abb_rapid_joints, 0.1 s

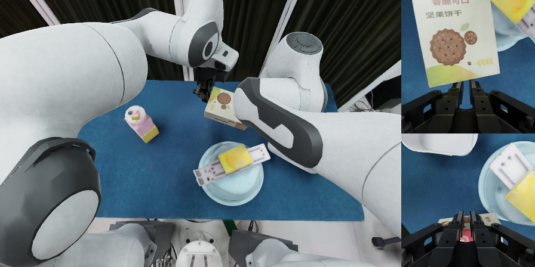R joints 7 -10 6 -142 6 135 74, 451 -132 208, 2 7 -100, -94 35 0, 10. L joints 5 10 -28 -115 -3 114 46, 495 33 222, -20 -5 -98, -91 37 17, 10. Camera 110 8 858, 36 4 -93, 10 -99 -1
T_ROB_R: MoveAbsJ [7.3,-9.5,5.9,-142.0,6.1,134.6,74.4], vmax, fine, tool0;
T_ROB_R: g_MoveTo 10.2;
T_ROB_L: MoveAbsJ [5.2,10.1,-27.6,-114.8,-2.7,114.1,45.5], vmax, fine, tool0;
T_ROB_L: g_MoveTo 10.3;

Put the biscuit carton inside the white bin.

T_ROB_R: MoveAbsJ [4.9,-16.2,0.8,-147.2,9.3,133.7,65.4], vmax, fine, tool0;
T_ROB_R: g_MoveTo 10.4;
T_ROB_L: MoveAbsJ [-2.5,18.4,-30.3,-105.5,-1.4,111.2,35.1], vmax, fine, tool0;
T_ROB_L: g_MoveTo 10.4;
